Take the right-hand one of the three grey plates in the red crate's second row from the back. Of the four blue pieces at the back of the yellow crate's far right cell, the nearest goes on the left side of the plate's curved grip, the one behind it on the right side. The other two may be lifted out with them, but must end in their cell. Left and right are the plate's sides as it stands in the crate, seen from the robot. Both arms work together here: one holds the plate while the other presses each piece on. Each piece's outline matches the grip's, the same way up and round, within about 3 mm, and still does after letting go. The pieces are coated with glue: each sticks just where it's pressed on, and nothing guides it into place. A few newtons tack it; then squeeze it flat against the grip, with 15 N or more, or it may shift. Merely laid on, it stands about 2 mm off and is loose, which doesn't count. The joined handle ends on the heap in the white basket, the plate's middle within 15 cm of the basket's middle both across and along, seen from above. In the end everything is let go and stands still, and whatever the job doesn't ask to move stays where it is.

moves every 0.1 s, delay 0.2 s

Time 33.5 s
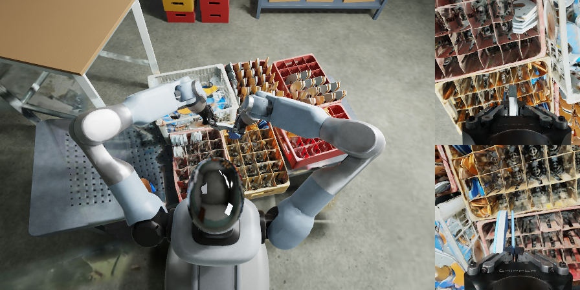C563 R519761396470594518495517402004e601653326 L502755401538592507502492600012e415652336

hold
R500500501502500500497
R501500502
R500500500
R500499503e492491497
R501499505e489490498
R503499507
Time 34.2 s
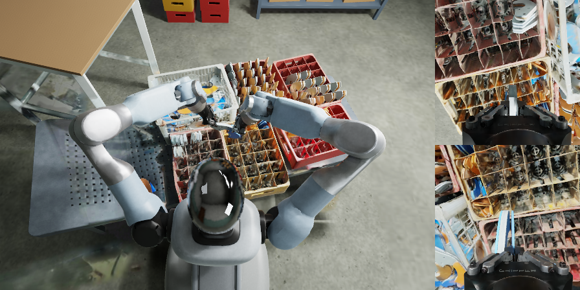C563 R519761396470593519495518402004e602653325 L502755401538592507502492600012e415652336

R502499507 Le505496499
R501499509 Le506496499
R501499507
R502499505e496496499
R502500504e496496498
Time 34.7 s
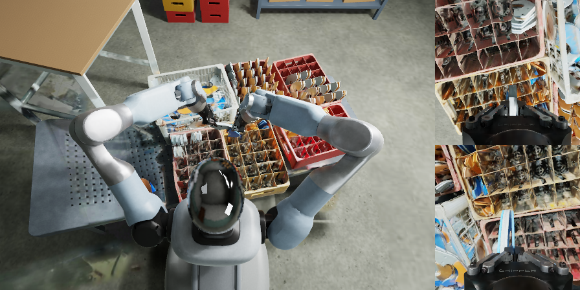C563 R519761398469593518495518402004e598651326 L501755402538592507502491600012e416651335

R502500504
R502499504
R502499504
R502499504
R502500503
R502500503
R501500503
R501500502
R501500502
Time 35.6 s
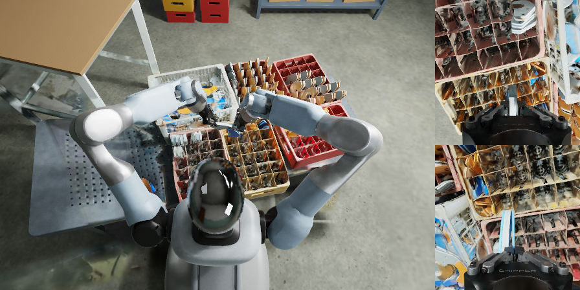C563 R519761399469593519495518402004e597650325 L501755402538592507502491600012e416650335

R501500500501500500514
R501500499501500500507
R502496496
R504491497
R505485497
R505482496e499490487
R503486500493499501539e490493500 L500500503
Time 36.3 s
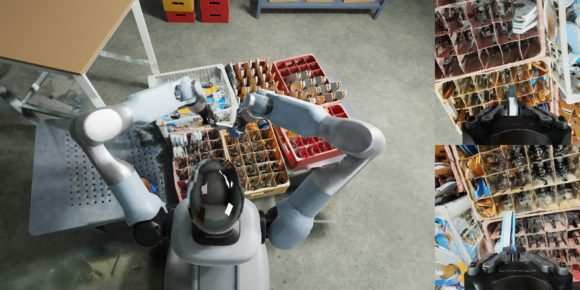C563 R520759398470593520495519402009e598649324 L502755401538592507502492600012e416650335

R501492504487497500539 L500499504
R503500510492498500529 L500499503
R505505509498499500511 L500499503
R504513501 L500500502
R502517498
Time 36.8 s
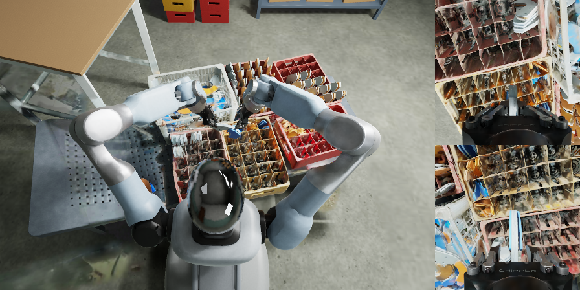C563 R522754401470595511498510401044e594648326 L502755401538592507502492600012e416650335

R500526497
R499533496
R497532495
R495526494
R495517494e502509509
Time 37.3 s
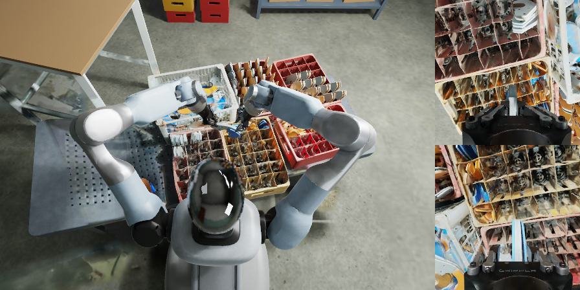C563 R523762403470595511498511401045e594651330 L502756401538592507502492600012e416650335

R495512494e503508506
R495506495498500501460
R496503495499500501460
R497500495499500501465
R497500496499499501481 L500500497
